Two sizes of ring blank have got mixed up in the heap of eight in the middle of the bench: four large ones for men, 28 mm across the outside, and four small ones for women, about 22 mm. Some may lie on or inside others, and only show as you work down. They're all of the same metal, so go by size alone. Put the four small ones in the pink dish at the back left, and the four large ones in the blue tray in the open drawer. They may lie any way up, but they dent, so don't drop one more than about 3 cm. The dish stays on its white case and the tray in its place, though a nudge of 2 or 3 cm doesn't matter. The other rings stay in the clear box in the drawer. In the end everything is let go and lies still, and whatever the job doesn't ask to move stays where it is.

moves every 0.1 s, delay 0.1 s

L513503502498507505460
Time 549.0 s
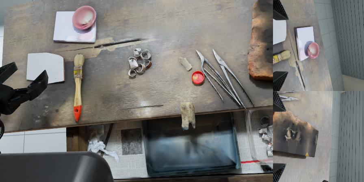C568 R541683306483561577598503519103e521668187 L372682320527559576595498469104e376671202

L526506504495515509460
L537509505493521513460
L541509507493523515460
L543509507494524515474
L541509508494524516485
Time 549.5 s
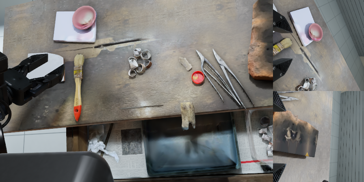C568 R541683306483561577598503519103e521668187 L388686322535572560581509441052e358666212

L540509509493524516494
L540507511494525516500
L539506512495524516500
L537505513495524516500
L537504514496524516500
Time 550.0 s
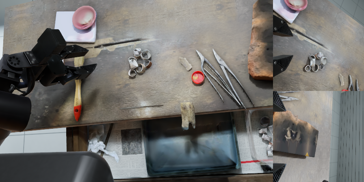C568 R541683306483561577598503519103e521668187 L410694323534588532544515411042e344653245

L537504516496523516500e519471568
L539505516496523515500
L541507515496524514500
L538507514496523514500
L535508514496521514500
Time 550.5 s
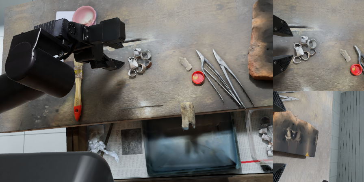C568 R541683306483561577598503519103e521668187 L429701326518598509499509400042e355640275

L528508511497517511500
L522508509498513509500
L514508506498509506500
L510507504498507504500
L505506502499505503500
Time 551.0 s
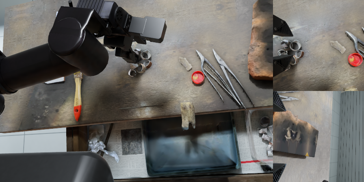C568 R541683306483561577598503519103e521668187 L441706330503600500472501404042e370634287

L503505501499504503500
L501502501
hold
hold
hold
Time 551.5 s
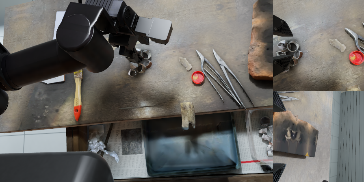C568 R541683306483561577598503519103e521668187 L442708330499600499468499405042e373634289

hold
L500506500
L500511500
L500513498
L500512496
L500510497
L500509497
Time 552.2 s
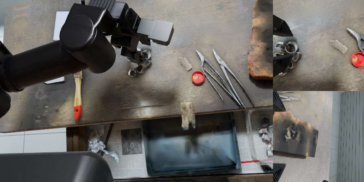C568 R541683306483561577598503519103e521668187 L442711331499600500468499405042e374635288

L500509497
L500508497
L500508497
L500507498
L500505497
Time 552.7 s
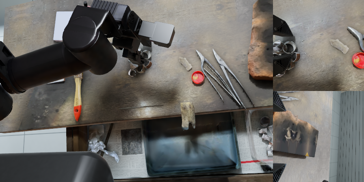C568 R541683306483561577598503519103e521668187 L442714331499600499468499405042e374636287

L500503497
L501503498
L501503498
L500502498
L500501498
L500501499
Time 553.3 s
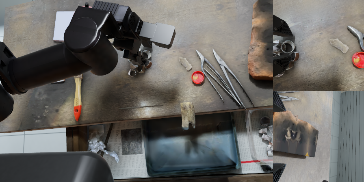C568 R541683306483561577598503519103e521668187 L442715330499600499468499405042e374637287

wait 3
L500500500500500500476
L500500500500500500476
L500500500500500500483
L500500500500500500490
L500500500500500500490
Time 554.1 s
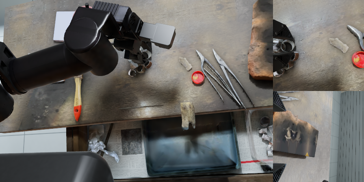C568 R541683306483561577598503519103e521668187 L442715330499600499468499405029e374637287

L500500500500500500490
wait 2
L500486500
L500471500
L500476504
L500489506
L499497503
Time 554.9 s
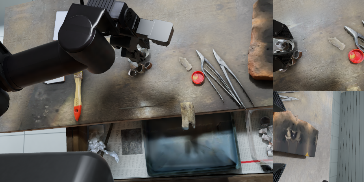C568 R541683306483561577598503519103e521668187 L442709329499600498468498405029e373634288

L500497503
L500497503
L500498502
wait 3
L500498500
L500497499
L502492485501504500490
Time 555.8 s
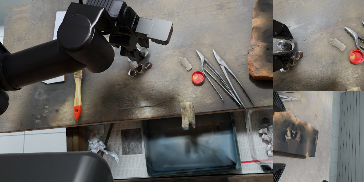C568 R541683306483561577598503519103e521668187 L442708329499600499468498405029e373633288

L503488472500507500490
L504489453500511500490
L503491441500513500490
L504498432499515500490e490494499
L505502432500515500490e497495501
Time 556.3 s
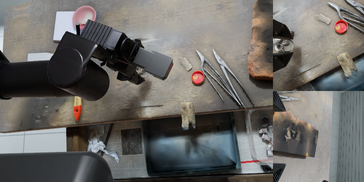C568 R541683306483561577598503519103e521668187 L444703309500600499453499412029e369633288

L504509433500516500490
L505516433499516500490
L504528436499515501490
L504537437499516501490
L502549447498515501490
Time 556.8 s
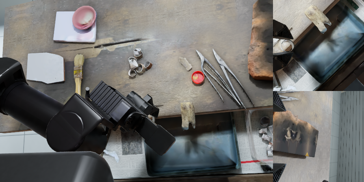C568 R541683306483561577598503519103e521668187 L446710278500600502431501427029e371635287

L502557457497515501490
L499554473498512501490
L498547484498509501490
L497536492499505501490
L496528495
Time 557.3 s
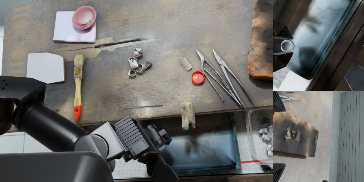C568 R541683306483561577598503519103e521668187 L447734265500600501417500444029e373645281

L498520495e498512489
L499516495e498510490
L499512494
L499509495
L500505496
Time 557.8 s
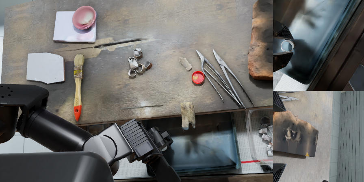C568 R541683306483561577598503519103e521668187 L447743265499600501417500444029e373649278

L500503496
L501502497
L501501497
L501500498
hold
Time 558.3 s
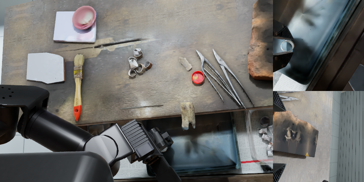C568 R541683306483561577598503519103e521668187 L447744264499600500417499444029e373650277

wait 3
L500500499499500500514
L500500499499500500509
L499500501500499500505
hold
hold
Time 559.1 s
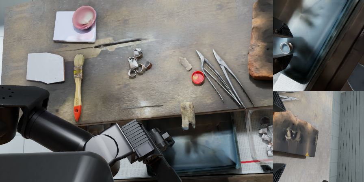C568 R541683306483561577598503519103e521668187 L447744264499600499417499444036e373649278

hold
L500487501500503500500
L500474501500506500500
L500455510501511500500
L498443517501514500500
L497439531502515499500
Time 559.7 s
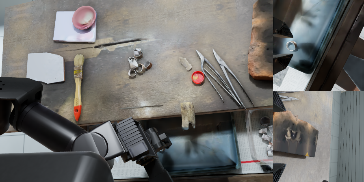C568 R541683306483561577598503519103e521668187 L446731263498600497411497454036e371642282

L496439541503515499500
L494445554503515499500
L493452561503515499500
L491463572504513499500e480465501
L490471574504513499500e488473501
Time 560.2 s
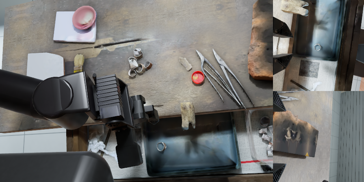C568 R541683306483561577598503519103e521668187 L443705283499600497401498484036e361621289

L488482574502513500500
L489488575502513500500
L489496573502512500500
L490502568502513500500
L493507554502510500500e527504510
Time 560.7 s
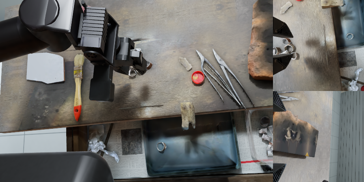C568 R541683306483561577598503519103e521668187 L438700317500600499401500512036e363612292

L495510541501507501500e526508508
L499515522500505500500
L500515513500504500500
L500514504
L500514501
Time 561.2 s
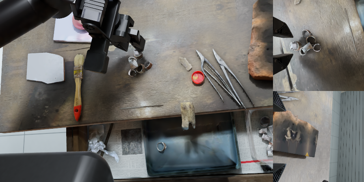C568 R541683306483561577598503519103e521668187 L436706333500600501403499523036e373614295

L500514498
L500513498
L500511499
L500508499
L500504499
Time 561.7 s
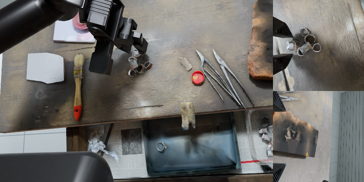C568 R541683306483561577598503519103e521668187 L436711333500600501403499523036e375617295

L499502499
hold
hold
L500501499500500500474
L500501499500500500474
L500501499500500500481
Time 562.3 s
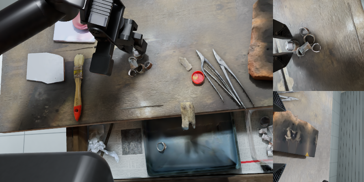C568 R541683306483561577598503519103e521668187 L436712333500600501403499523025e375617295

L500500500500500500491
L500500500500500500492
L500500500500500500492
hold
hold
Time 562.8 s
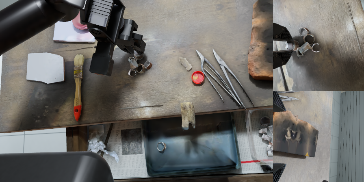C568 R541683306483561577598503519103e521668187 L436712333500600501403499523020e375617295

L500488500
L500475500
L500479504
L501490505
L500496503
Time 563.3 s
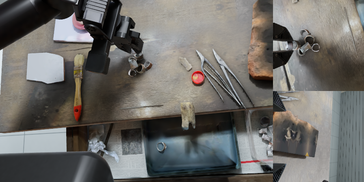C568 R541683306483561577598503519103e521668187 L436707332499600500403499523020e374615295

L500497503
L500497503
L500497503
L500497502
L500498502
hold
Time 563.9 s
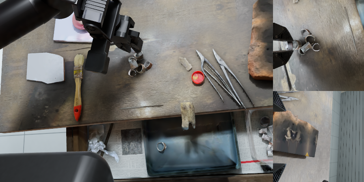C568 R541683306483561577598503519103e521668187 L436706333499600500403499523020e373614295

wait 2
L494498504500496500490
L488497508500492500490
L472495518500484501490
L461493525500477500490
L453491532500472500490
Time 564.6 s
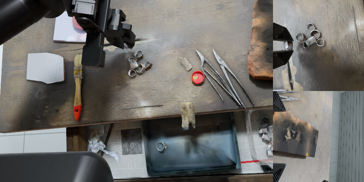C568 R541683306483561577598503519103e521668187 L429705338499600500400499507020e369614294

L450491532500471500490
L450492533501471500490
L450493532500471501490e485505492
L455495529500474501490e491507494
L461501523499476499490
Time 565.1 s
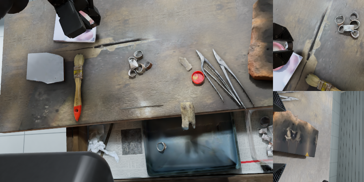C568 R541683306483561577598503519103e521668187 L404699355498600501410499457020e360613290

L468505516499481499490
L475505513499486500490
L487510506499492500490
L494514502500496500490
L499517499
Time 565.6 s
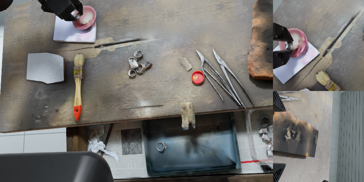C568 R541683306483561577598503519103e521668187 L392700363500600500424500435020e359615290

L499518498
L500517496
L500516496
L500514496
L500512496
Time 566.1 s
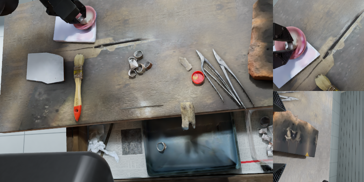C568 R541683306483561577598503519103e521668187 L391706364500600501425500434020e361617290

L500508497
L500506497
L500505497
L499504497
L500504497
L500504497
L500503498
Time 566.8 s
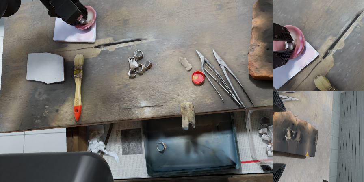C568 R541683306483561577598503519103e521668187 L391708363500600500425500434020e362618290

L500502499
hold
hold
L500501499499500500514
L500500499499500500507
hold
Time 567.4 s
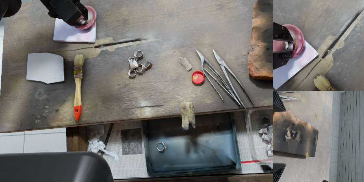C568 R541683306483561577598503519103e521668187 L391709363499600500425499434024e362618290

hold
hold
hold
L500492500500501500514
L501484500500503500514
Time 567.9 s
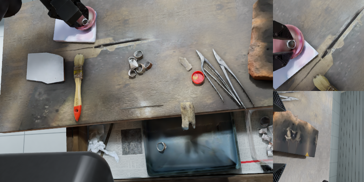C568 R541683306483561577598503519103e521668187 L391709362499600499425499434028e362618290

L513479494501513500510
L524478487502522500500
L532483482501527500500
L533488479501528500500
L537493478501528500500
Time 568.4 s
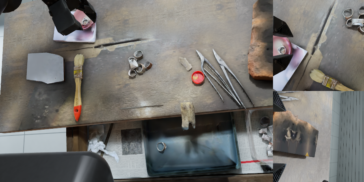C568 R541683306483561577598503519103e521668187 L401702355499600499407499463039e361615291

L538495477500528500500
L539497477500528500500
L539498478501528499500e518505506
L539500477501529499500e520506506
L540505474500528499500
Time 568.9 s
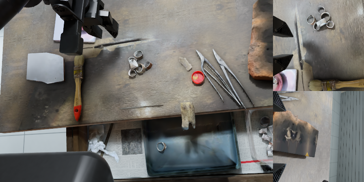C568 R541683306483561577598503519103e521668187 L420701343498600501401498514039e368614293

L537506476499526500500
L533506479499524500500
L524508486500517500500
L517509490500512499500
L508512494500506499500
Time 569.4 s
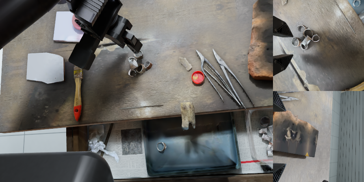C568 R541683306483561577598503519103e521668187 L435704333499600501415499552039e379616296

L504513497
L501514499
L502513500
L502513499
L502514499
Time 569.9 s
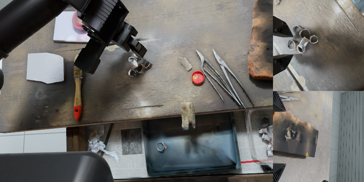C568 R541683306483561577598503519103e521668187 L436711332499600501417499555039e381620296

L501513500
L501512500
L501509500e504499501
L501507499e503497501
L499502502
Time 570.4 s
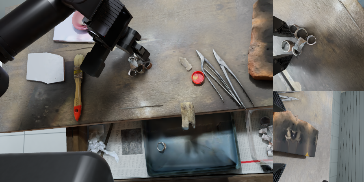C568 R541683306483561577598503519103e521668187 L436717331500600500416500555039e383622295

L501499503
L502498503
L501498503
L500498503
L500498503
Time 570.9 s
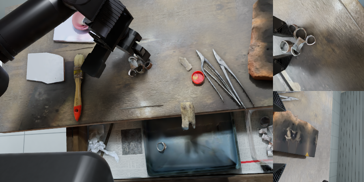C568 R541683306483561577598503519103e521668187 L436718331500600500417500555039e383621295

L500498502
hold
hold
hold
hold
L500500500500500500475
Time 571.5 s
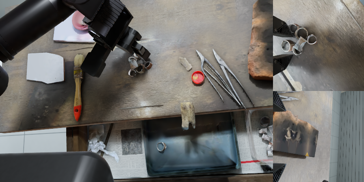C568 R541683306483561577598503519103e521668187 L436717332500600501417499555039e383621296

L500500500500500500475
L500500500500500500482
L500500500500500500489
L500500500500500500489
L500500500500500500489
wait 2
L500478500
L500457500
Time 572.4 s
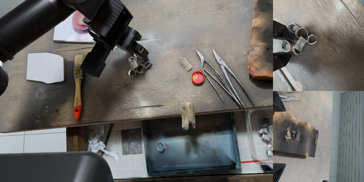C568 R541683306483561577598503519103e521668187 L436716331499600500416499555027e383621296

L500468504
L499489504
hold
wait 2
L501499495
L503498490
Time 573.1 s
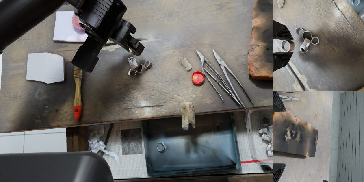C568 R541683306483561577598503519103e521668187 L437706331500600501416499555027e380616296

L508496475
L512495461
L516497445499500500490
L518499435
L520504430498500500490
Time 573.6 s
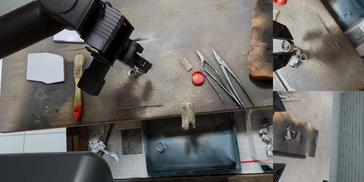C568 R541683306483561577598503519103e521668187 L443703314499600502415498553027e373618294

L520507431
L520514430498500500490e501532489
L520519431e506537488
L521530432497500498490
L519538438
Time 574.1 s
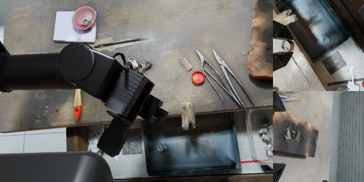C568 R541683306483561577598503519103e521668187 L453709283499600503414497551027e372630290

L514550448497500500490
L511557458
L505553473498499501490
L502546483
L501535492
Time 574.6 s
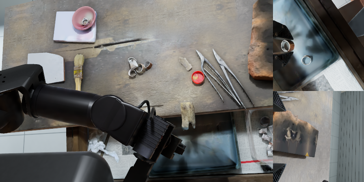C568 R541683306483561577598503519103e521668187 L458733265500600502414499551027e379645283

L499527494
L500519496
L500515496
L501510496
L500508496
